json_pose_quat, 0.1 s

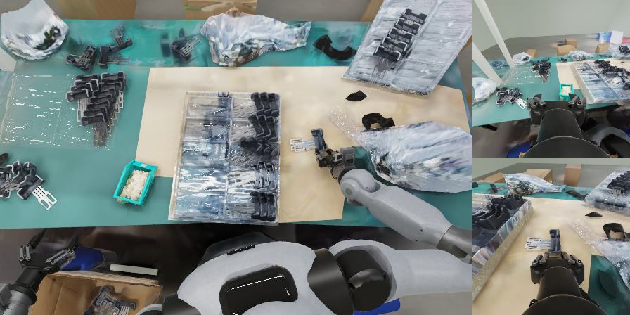R 378 -408 13, 64 -7 -77, -11 -99 0, 37. L 294 451 276, 75 -29 -60, -37 -93 -1, 90. Camera 107 11 1148, 28 -8 -96, -28 -96 0
{"right": {"position": [0.378, -0.408, 0.013], "rotation": [0.021, 0.938, -0.052, 0.341], "gripper": 0.037}, "left": {"position": [0.294, 0.451, 0.276], "rotation": [0.081, 0.876, -0.173, 0.442], "gripper": 0.090}}

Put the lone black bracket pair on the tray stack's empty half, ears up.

{"right": {"position": [0.378, -0.408, 0.022], "gripper": 0.000}}
